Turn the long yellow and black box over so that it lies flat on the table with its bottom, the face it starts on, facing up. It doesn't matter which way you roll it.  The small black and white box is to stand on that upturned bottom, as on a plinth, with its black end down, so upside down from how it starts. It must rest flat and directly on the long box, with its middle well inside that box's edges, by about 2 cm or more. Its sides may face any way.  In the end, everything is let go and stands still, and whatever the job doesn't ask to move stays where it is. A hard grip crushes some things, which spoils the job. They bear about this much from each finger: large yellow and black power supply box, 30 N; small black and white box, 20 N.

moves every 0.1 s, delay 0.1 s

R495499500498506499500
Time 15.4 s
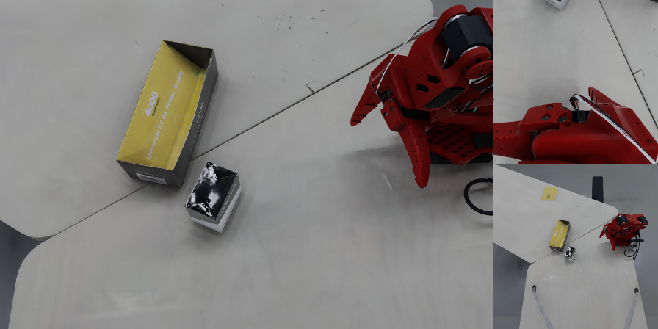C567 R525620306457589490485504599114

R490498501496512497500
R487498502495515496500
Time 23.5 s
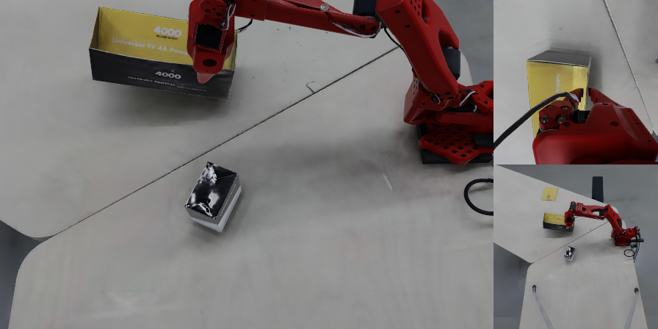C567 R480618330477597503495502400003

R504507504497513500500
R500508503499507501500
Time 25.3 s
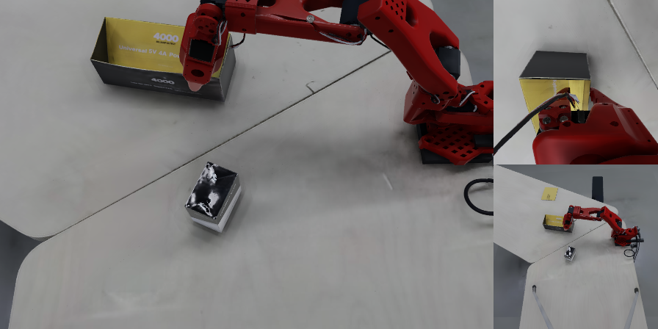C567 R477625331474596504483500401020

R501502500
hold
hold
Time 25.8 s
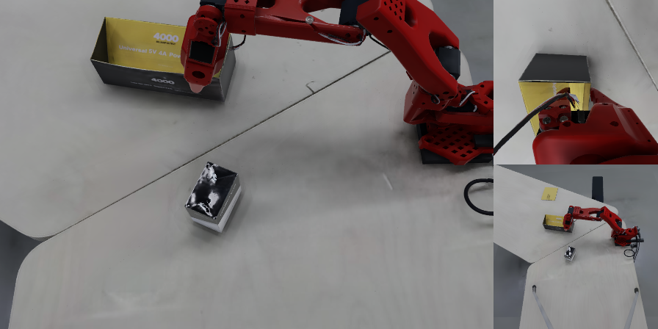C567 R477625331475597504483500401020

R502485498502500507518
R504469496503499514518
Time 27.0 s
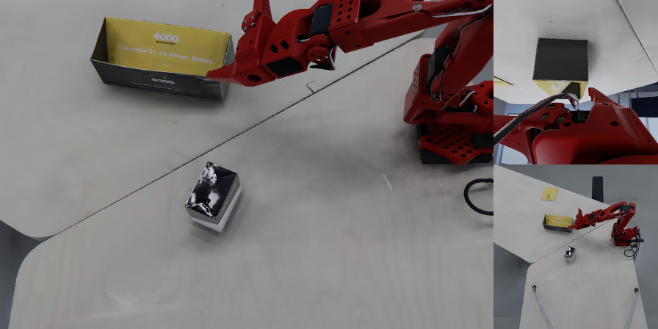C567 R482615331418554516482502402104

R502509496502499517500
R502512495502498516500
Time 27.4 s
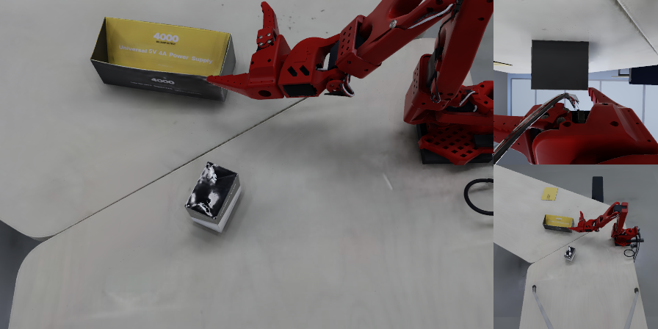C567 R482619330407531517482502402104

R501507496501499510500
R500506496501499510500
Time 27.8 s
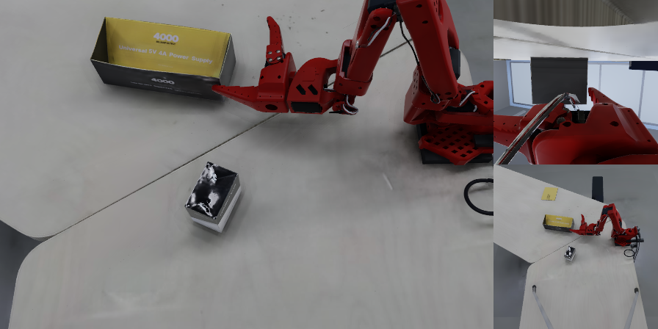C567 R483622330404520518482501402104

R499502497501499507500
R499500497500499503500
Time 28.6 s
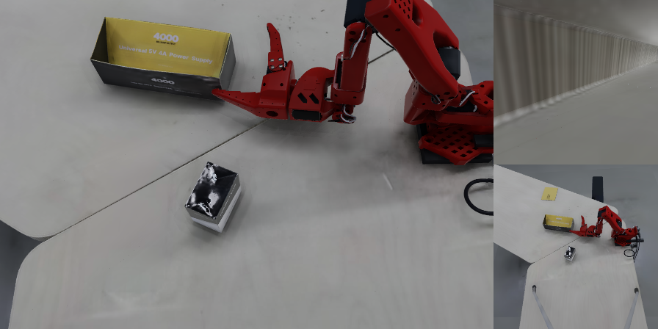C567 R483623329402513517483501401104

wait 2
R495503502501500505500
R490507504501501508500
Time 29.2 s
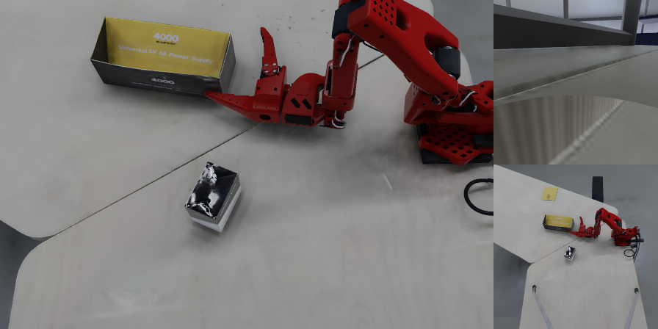C567 R480624330402504517483501401104

R494503504500501500460
R499503502500501499460
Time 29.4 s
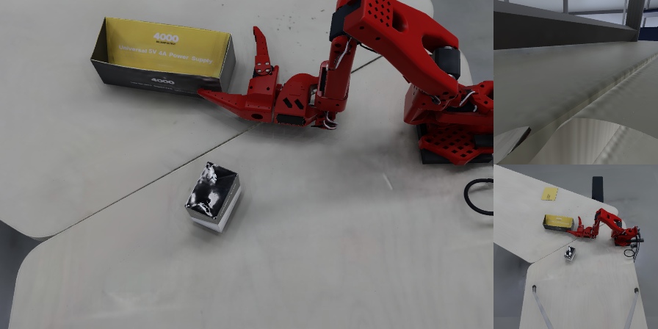C567 R478624330401502517483501401093

R501502502500501498469
R500502502500501498488
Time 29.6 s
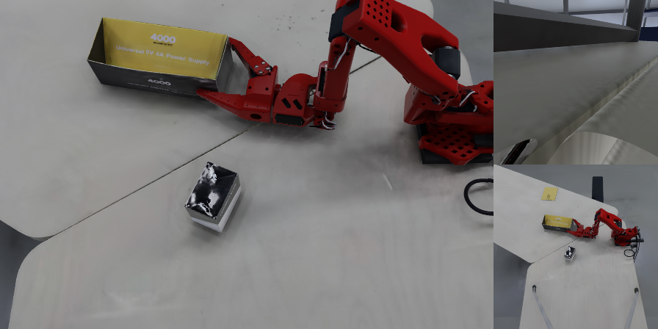C567 R478624330401502517483501401073

R500502502500501498490
R501503502500501498490
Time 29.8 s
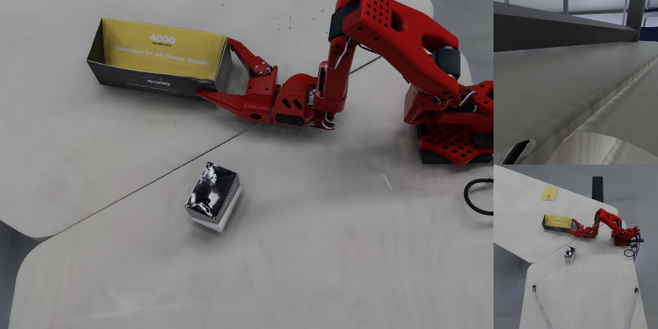C567 R478624330401502517483501401073

R501502501500500499490
R499496501
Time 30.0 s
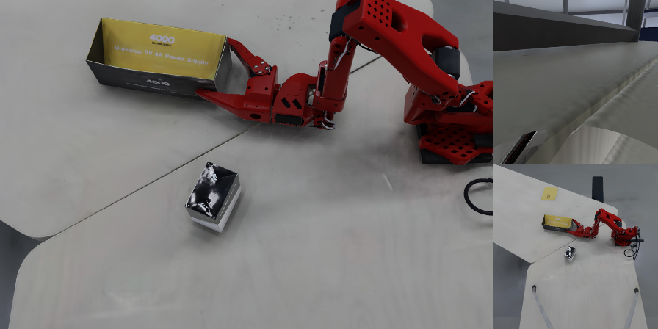C567 R478624330401502517483501401073

R497490501500500500490
R495480501501500502490
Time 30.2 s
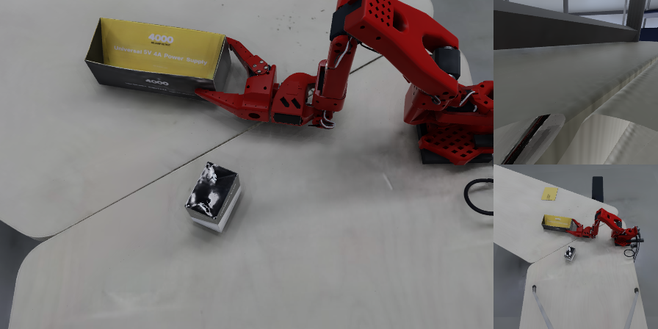C567 R477624330402504517483501401073

R493470501501500505490
R495476501501500506490
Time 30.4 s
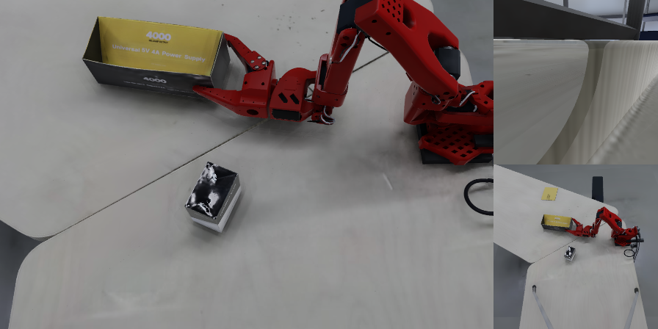C567 R476619331402504517483501401073

R499490501501500503490
R500496501
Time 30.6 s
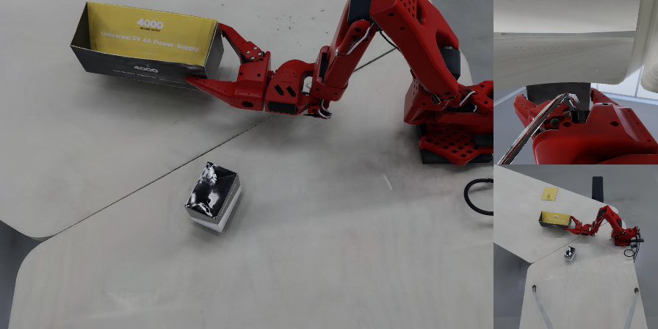C567 R476618331401502517483501401073

R499495500
R499495500
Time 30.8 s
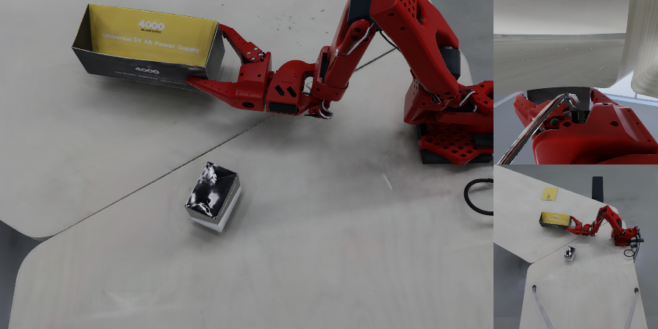C567 R476618331402503517483501401073

R499495501
R499496501
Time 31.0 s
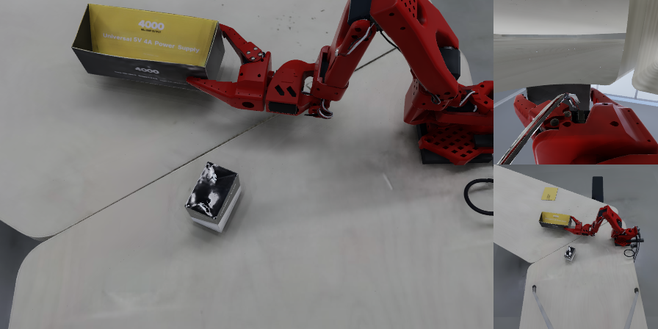C567 R476618331402503517483501401073

R500497500
hold
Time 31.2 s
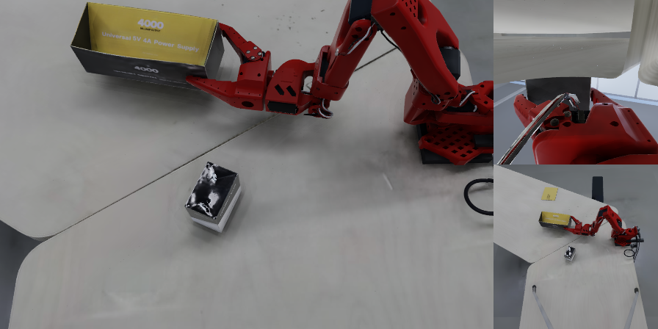C567 R476617331401502517483501401073

hold
hold
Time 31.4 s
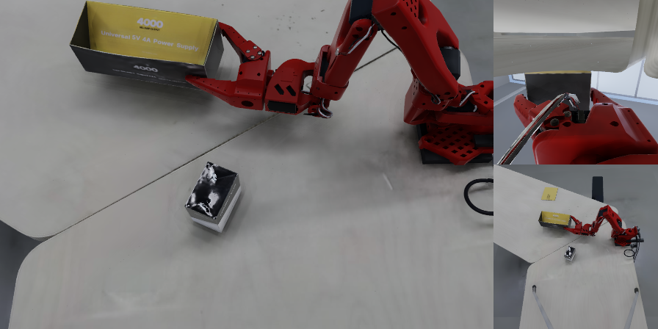C567 R476617331401502517483501401073

R500500500522500497490
R500500500544500493490
R500501500549501491490
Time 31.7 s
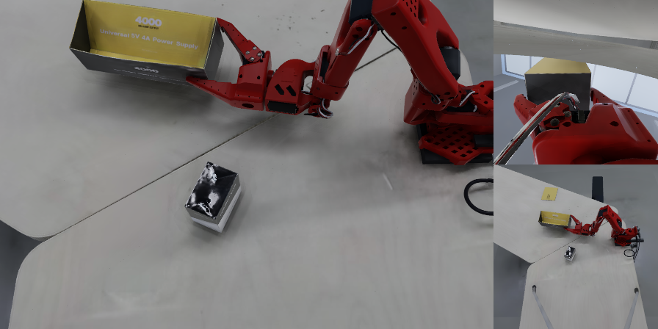C567 R476618331402503517485533407073

R500500500549501492490
R500500500550501492490
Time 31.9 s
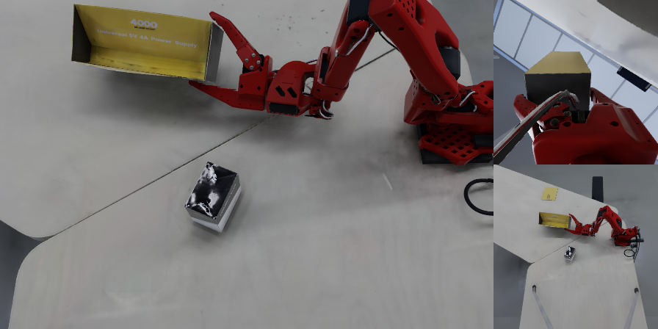C567 R476617330402503517489566426073

R499500500550501492490
R499499501549501492490
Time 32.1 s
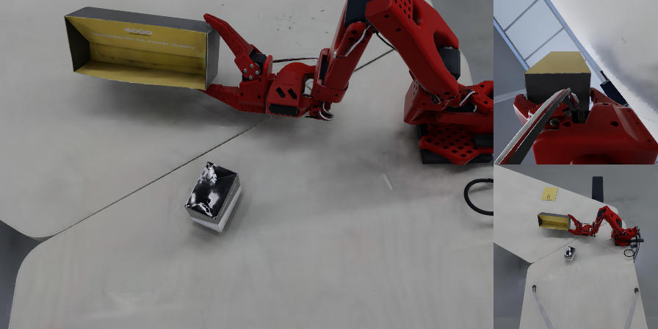C567 R476618330402503517496590457073

R500499502549502491490
R500499503549502491490
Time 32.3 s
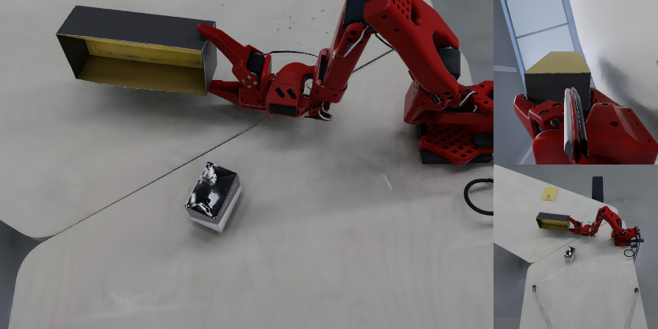C567 R476617330402503518502600494073

R500499502549502491490
R500500502549502490490
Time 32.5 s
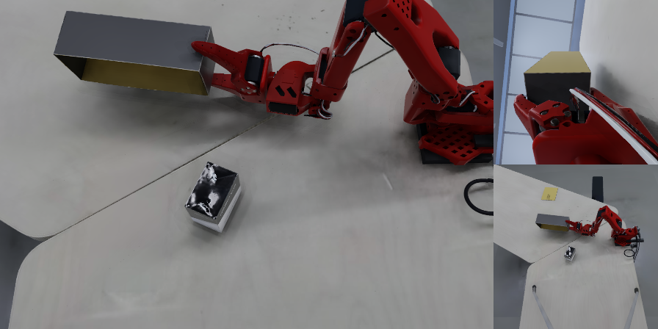C567 R476618330402503519509594532073

R500499503549502490490
R500499503549502490490
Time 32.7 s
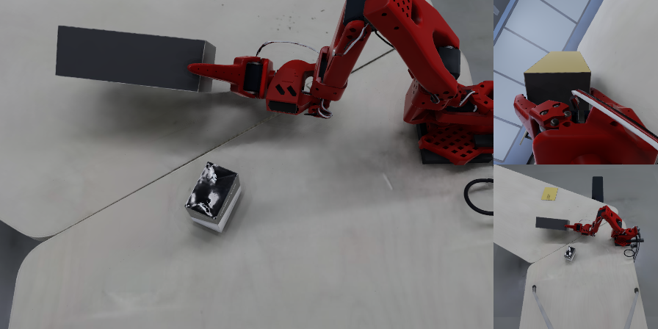C567 R475617330402502520515574565073

R501499502549501489490
R501500501548501489490
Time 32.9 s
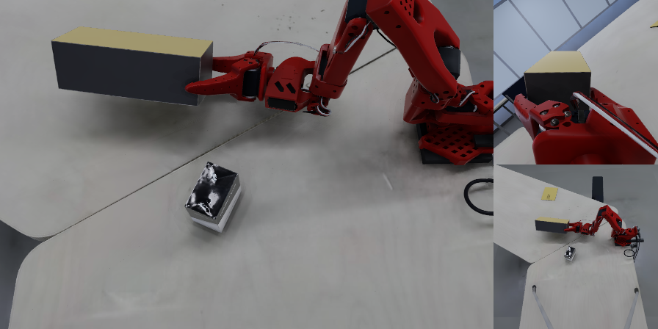C567 R475617330402501521519543588073

R500500502548501489490
R500508502527501494490
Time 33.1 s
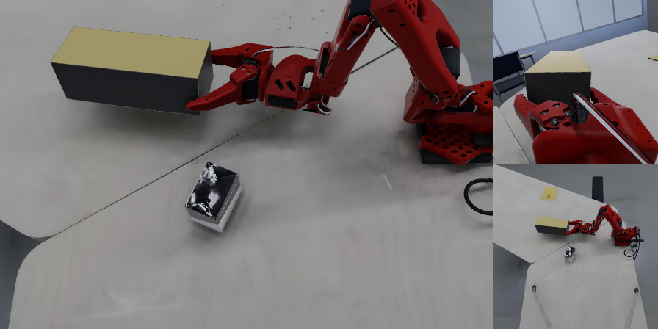C567 R475617330402502521521505598073

R501513502505501500490
R501514502
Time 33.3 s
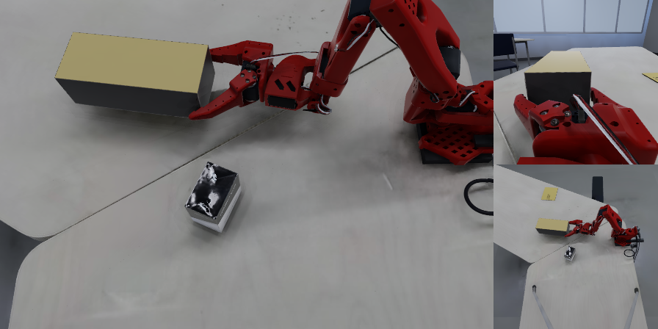C567 R476620330402504521521500598073

R500509502501501502490
R499505502
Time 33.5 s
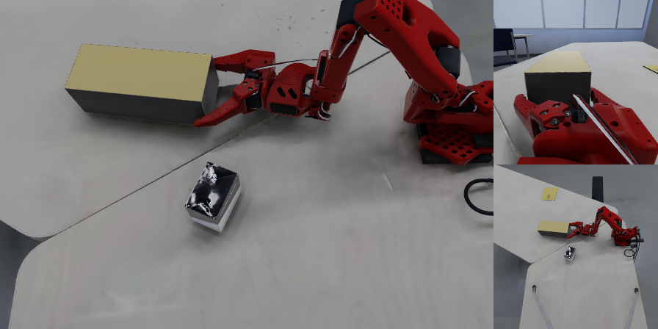C567 R476622330402503521521500598073

R500506502
R500506502
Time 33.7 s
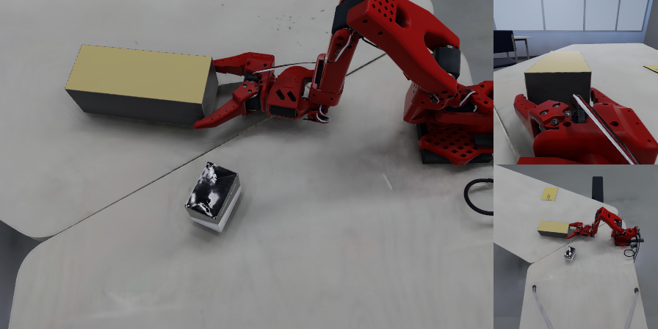C567 R476624330402503521521500598073

R500506502
R501506502
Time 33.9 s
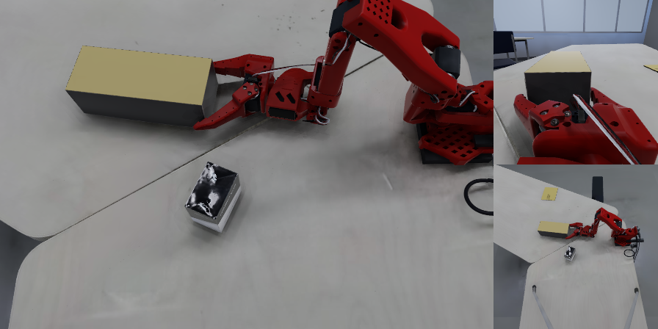C567 R475624330402501521521500598073

R500505502
R500503503500501500525
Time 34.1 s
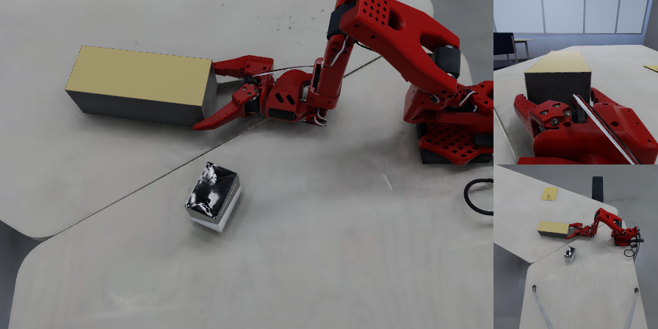C567 R475625330402500521521500598073

R501502504500501500525
R502502503500501500518
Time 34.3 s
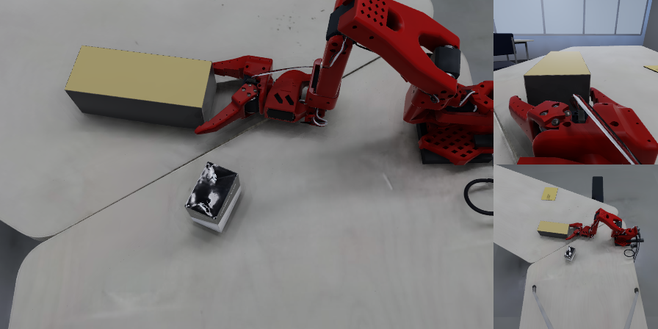C567 R475625330402500521521500598093

R502502502
R501502502
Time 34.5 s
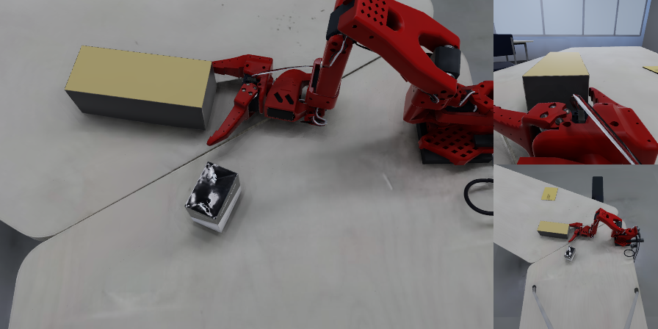C567 R475624330402499521521500598096

R501502502
R502503502
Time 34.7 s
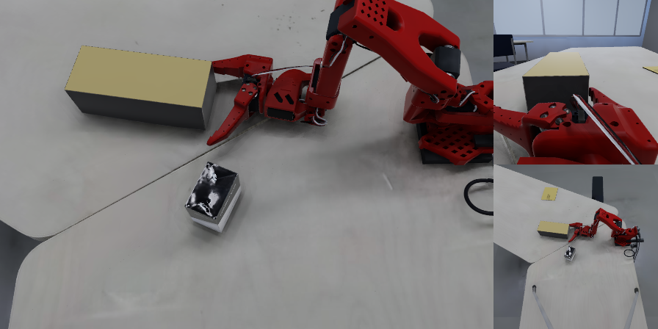C567 R475624331402499522522500598096

R501502501
hold
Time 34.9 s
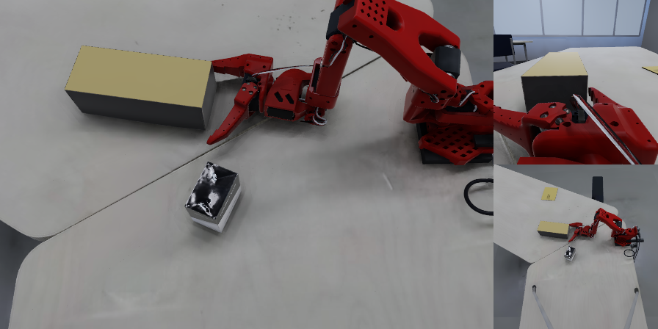C567 R475625331402499522522500598096

hold
hold
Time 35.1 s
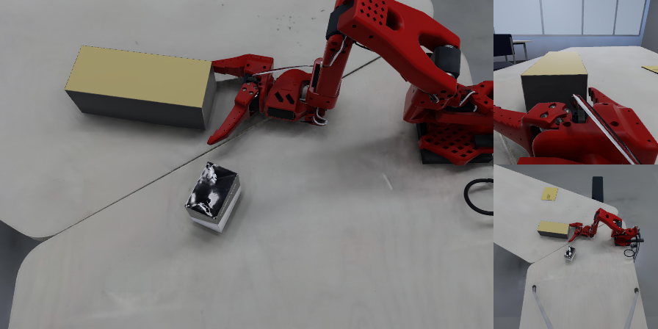C567 R475625331402500522522500598096

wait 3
R515492498499501496500
R530483497498502493500
R525481485499496494500
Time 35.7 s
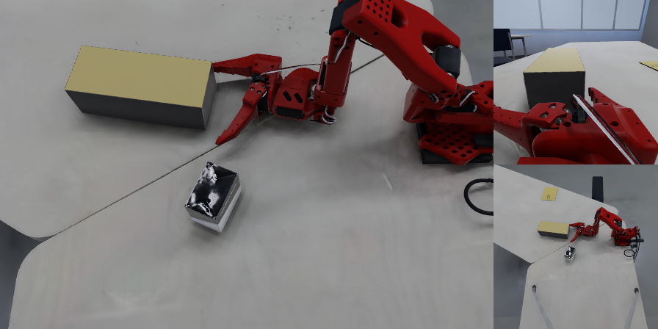C567 R482622330403505523523500597096

R517486473499491494500
R510491479499492496500
